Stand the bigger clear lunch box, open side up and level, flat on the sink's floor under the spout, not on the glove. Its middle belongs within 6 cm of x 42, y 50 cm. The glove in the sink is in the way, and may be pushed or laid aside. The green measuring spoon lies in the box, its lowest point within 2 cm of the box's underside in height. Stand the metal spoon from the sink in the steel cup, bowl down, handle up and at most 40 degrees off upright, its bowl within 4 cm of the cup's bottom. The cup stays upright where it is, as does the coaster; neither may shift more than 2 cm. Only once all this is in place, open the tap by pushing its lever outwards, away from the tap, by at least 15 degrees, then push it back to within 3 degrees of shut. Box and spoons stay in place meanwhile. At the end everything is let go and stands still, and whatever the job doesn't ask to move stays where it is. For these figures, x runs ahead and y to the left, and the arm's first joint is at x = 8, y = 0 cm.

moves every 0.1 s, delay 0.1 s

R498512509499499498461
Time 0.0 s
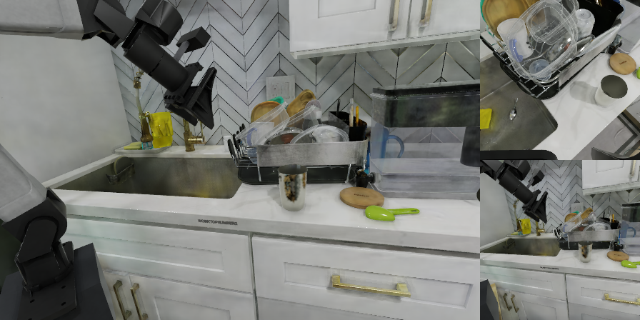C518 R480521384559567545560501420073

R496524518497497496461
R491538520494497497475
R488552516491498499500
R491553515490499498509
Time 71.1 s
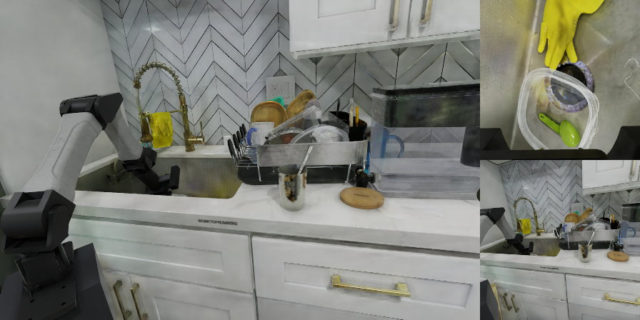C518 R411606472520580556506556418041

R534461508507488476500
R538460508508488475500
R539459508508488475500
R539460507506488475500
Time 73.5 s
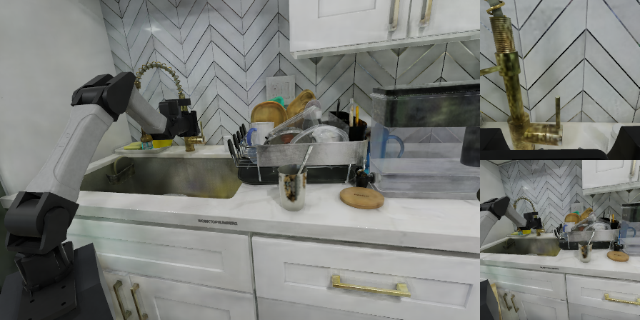C518 R451545502524504597597501476041

R498508503
R498508503
R498507502
R498503501
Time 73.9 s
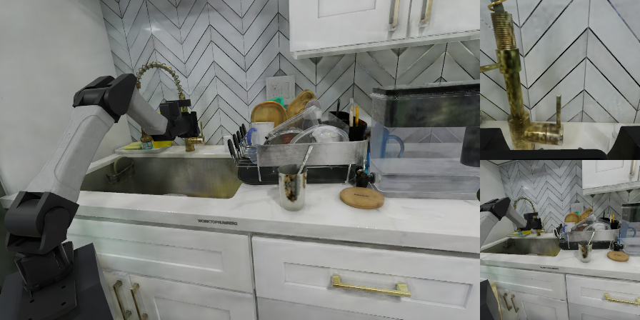C518 R451546502523504597597500477041

hold
R499498500
R499498500
R499498500
hold
R501498509502500500500
R504498517504500499500
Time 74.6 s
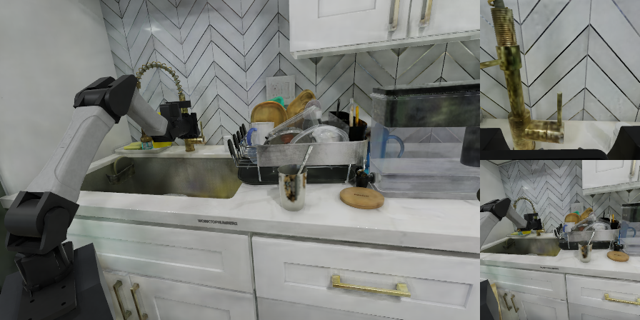C518 R451547503523504597597500477041

R507499529506500499500
R509504535506500499500
R507508528504500499500
R506510522502500500500
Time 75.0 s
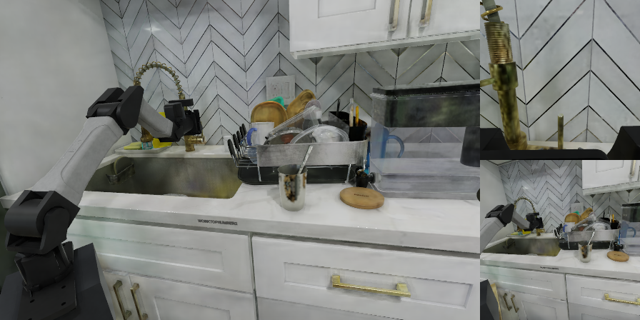C518 R453544513523494597597500477041

R506507521502500500500
R507504521503500499500
R507504519503500499500
R513508509501502500500
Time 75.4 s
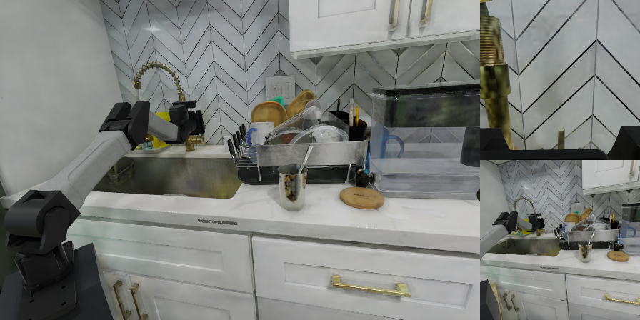C518 R455544521522489597597500477041

R518511501
R521511496498503501500
R517509496498503501500
R520508495498503501500
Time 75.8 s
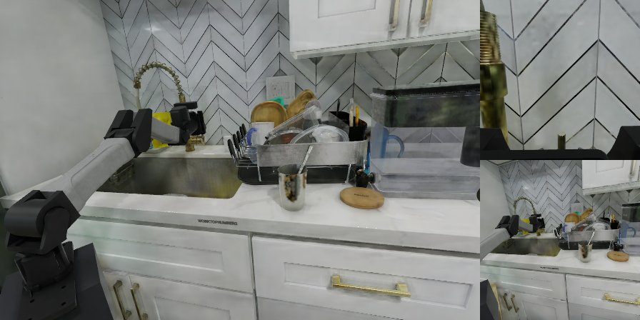C518 R455544523522487597597500478041

R522509495498504501500
R522509495498504501500
R522509495498504501500
R521510495498504501500
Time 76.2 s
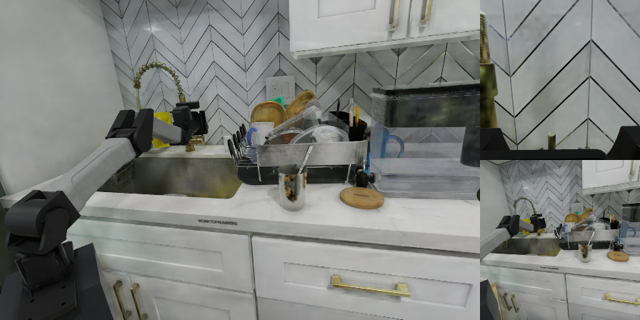C518 R458544522524487596597500476041

R521510495498504501500
R519511495498503501500
R518511495498503501500
R518511495498503501500
R519511495498504501500
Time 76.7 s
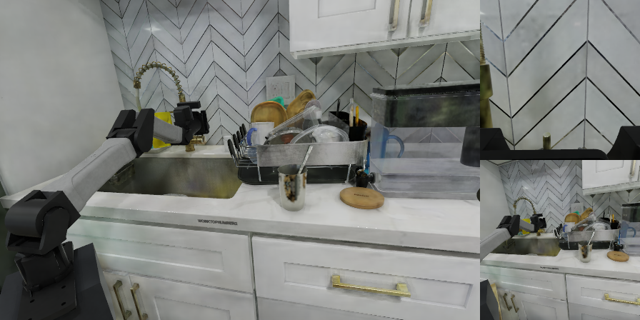C518 R459544522524487596597500476041

R518511495498504501500
R518511495498504501500
R517511495498503501500
R516510496498503501500
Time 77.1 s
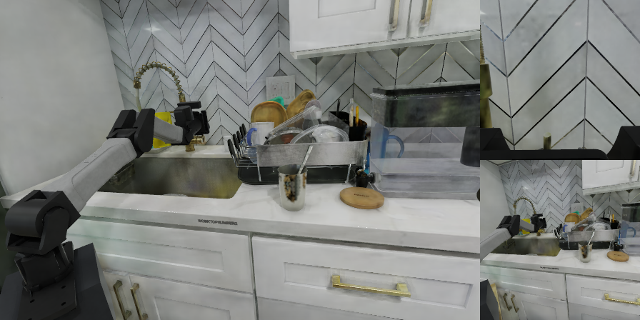C518 R460544522523487596597500476041

R513509497498503501500
R509506498499503500500
R503502499
hold
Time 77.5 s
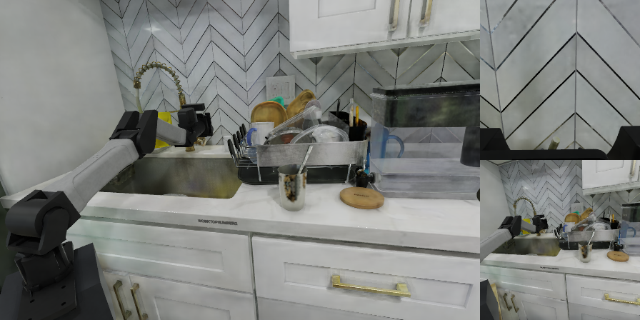C518 R464547521525489596597500474041

R499498500
R499498500
R499498500
R499498500
R499498500
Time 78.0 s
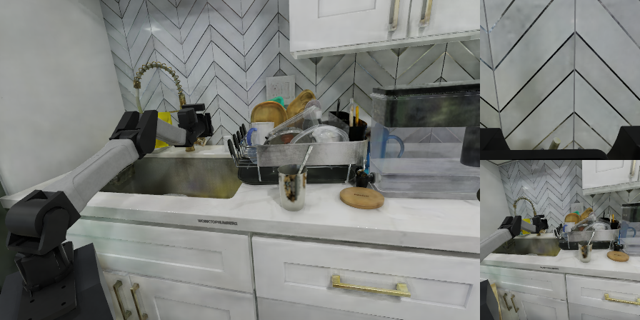C518 R464547521526489596596500474041

R498498500
R498498500
R498499500
R498499500
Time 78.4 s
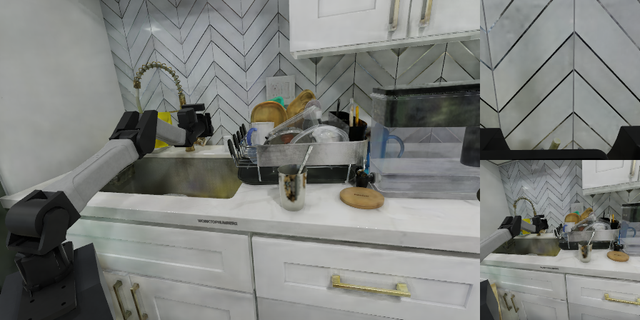C518 R464547521527489596596500473041

R491498502500498500487
R484498504500497500487
R480497505500497500500
R480496505500496500505
R474496507500494501500
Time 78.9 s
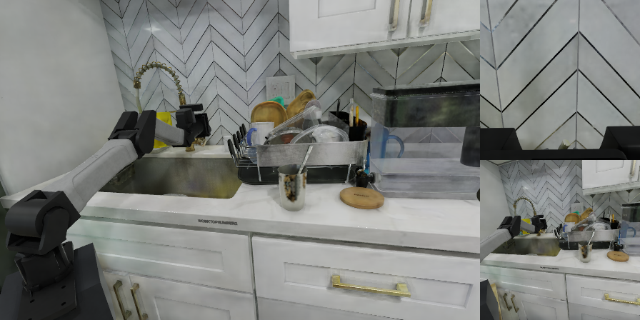C518 R463547521528489595596499472028

R472495508500493501500
R469494508500493501500
R471492508501493500500
R472491508502493500500
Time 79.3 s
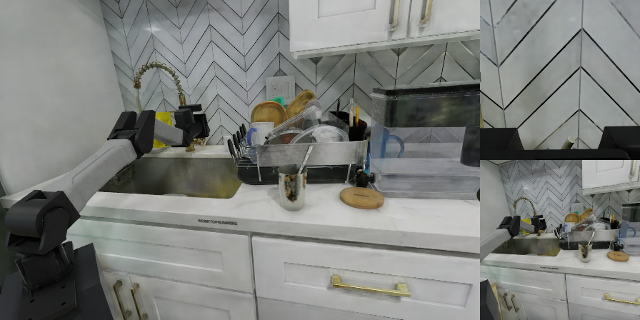C518 R461548522528490596596499472027

R474491508502493500500
R471491509502492501500
R468490509502491501500
R466490510502491500500
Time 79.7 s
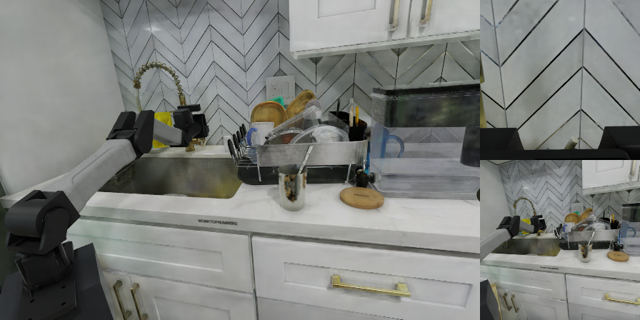C518 R460548522529490595596499471027

R467490510502490500500
R467490510502490500500
R467490509502490500500
R467490509503490501500
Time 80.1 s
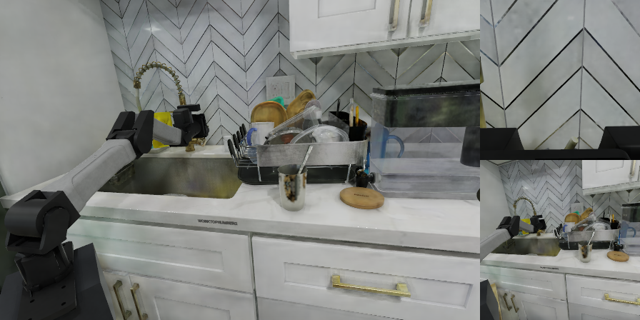C518 R460548522529491595596499470027

R467490509503490501500
R467490509502490501500
R469491509502490500500
R472494508502491500500
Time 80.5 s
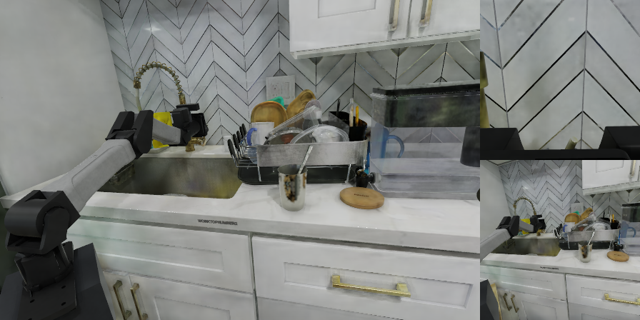C518 R458546523528490595596499472027

R480500505500492501500
R491508502499496501500
R497510500498497501500
R497510500498498501500
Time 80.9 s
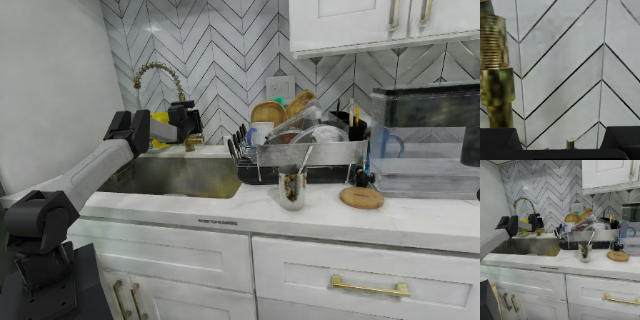C518 R453543524523487596597499477028

R497510500
R498509500
R498509500
R498509500
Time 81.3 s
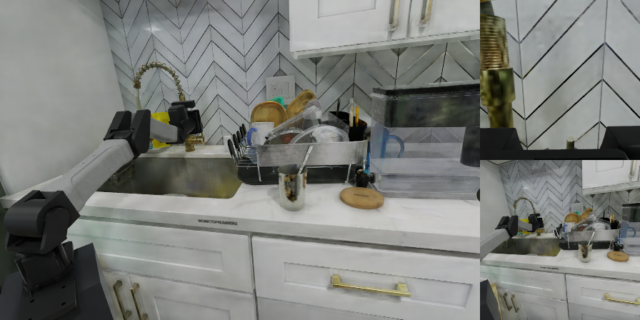C518 R453543524522487597597499478028

R498509500
R498508500
R498509500
R498508500
R498508500
R498508500
R498508500
R498508500
R498507500
R499507500
R499506500
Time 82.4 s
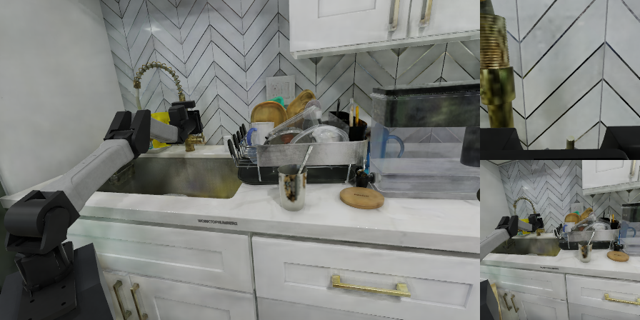C518 R453543524522487597598500478028

R499505500
R499505500
R499504500
R499503500
R499502500
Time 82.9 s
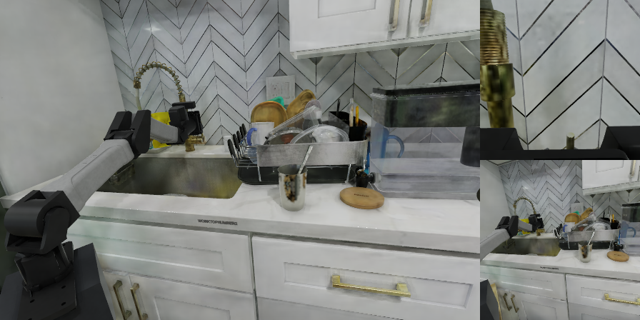C518 R453544524522488597598500478028

hold
hold
hold
R498490498501500500513
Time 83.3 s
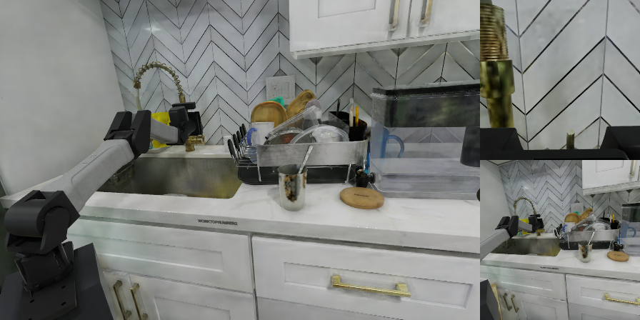C518 R453545524522489597598500478028

R498482496501500500513
R500471492501501500505
R506450489503502500500
R503438485502501500500
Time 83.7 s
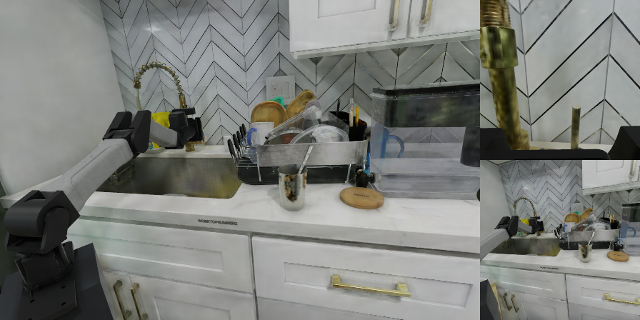C518 R451553523521496598598500479039

R504431481501501500500
R511429485505504499500
R525424491510507498500
R539419494513510497500
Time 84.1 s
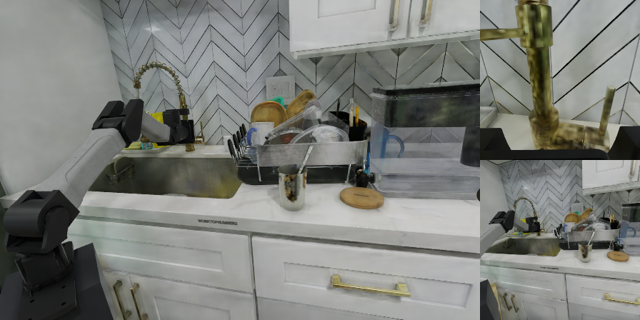C518 R439557519511509599599501489040

R543417494514512496500
R543415495515512496500
R544416495515512496500
R541420495514511496500
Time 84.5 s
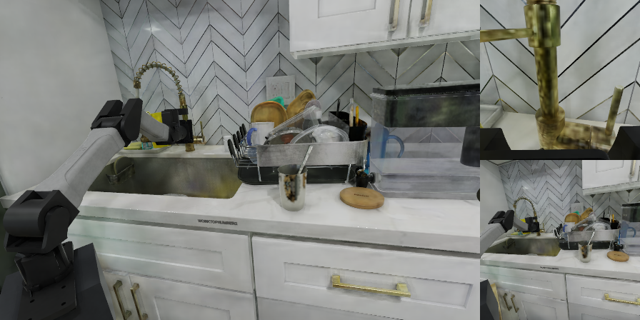C518 R440555519511509599599501489040

R534432496512510497500
R521450488504507498500
R505471483496504500500
R495489480490501501500
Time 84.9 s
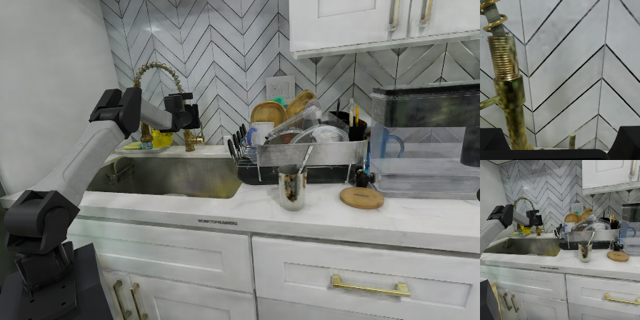C518 R451537516520500598598501480040

R493503487492500501500
R493513489491499501500
R493521489489499501500
R493520488489499501500
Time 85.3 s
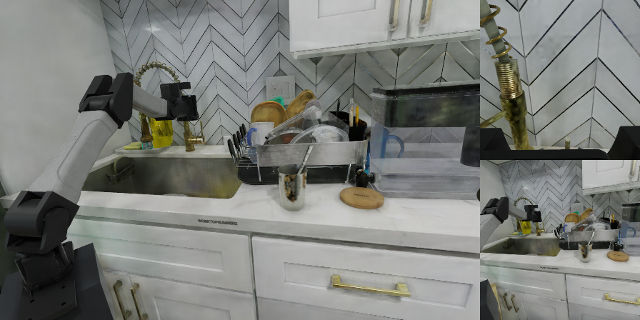C518 R451532512522507597598501478040

R493511489492499501500
R493505490494499501500
R494503490494499501500
R495505489493499501500
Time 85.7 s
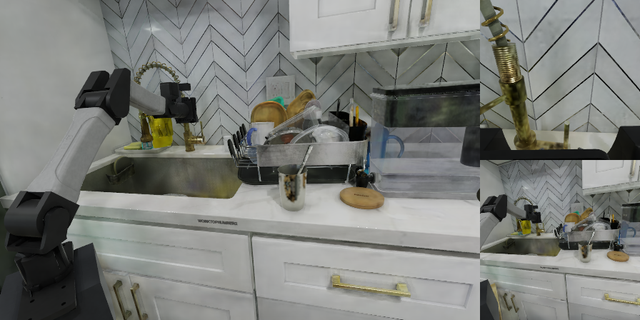C518 R450534508521515596598501478040

R495508491494499501500
R495510495496499500500
R496512497496499500500
R496514497496499500500
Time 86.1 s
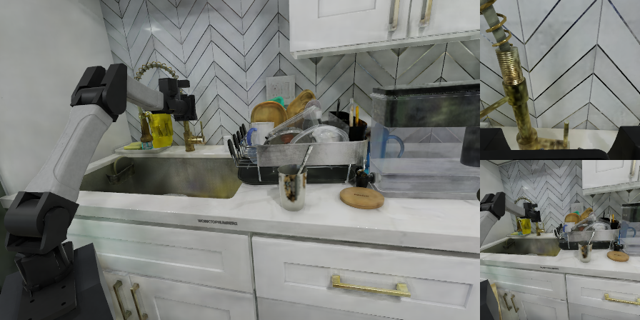C518 R450532507521517596598500478040

R496513497496499500500
R496513497496499500500
R496510498497499500500
R497506500
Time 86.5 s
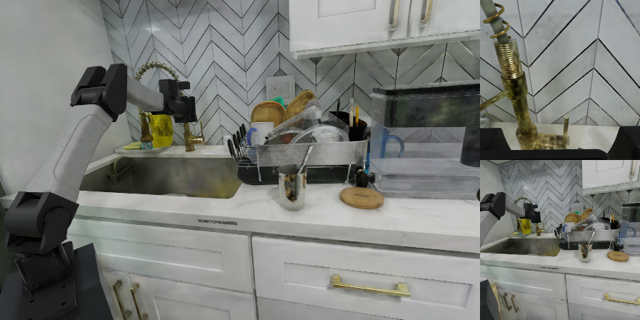C518 R449535506521519596598500478040

R497503500
R497502500
R498502500
hold
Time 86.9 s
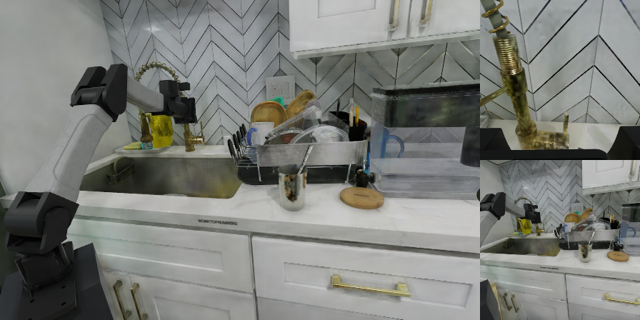C518 R449536506521520596598500478040

hold
hold
hold
hold
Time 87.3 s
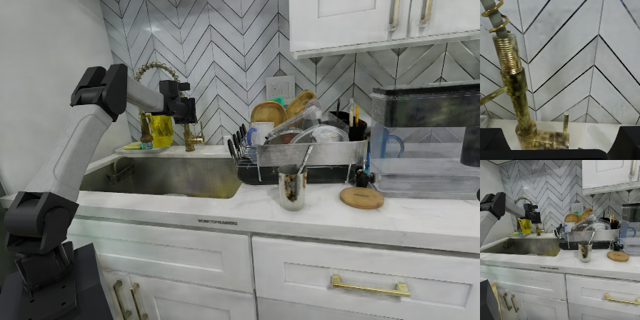C518 R449536506521520596598500478040

hold
hold
hold
hold
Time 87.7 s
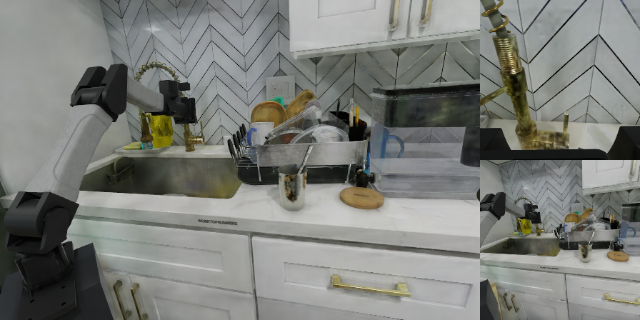C518 R449536506521520596598500478040

hold
hold
hold
hold
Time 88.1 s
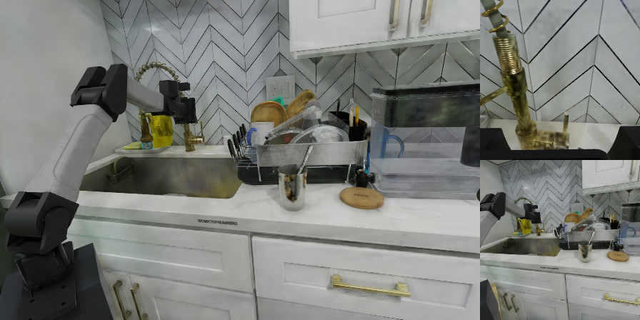C518 R449536506521520596598500478040

done
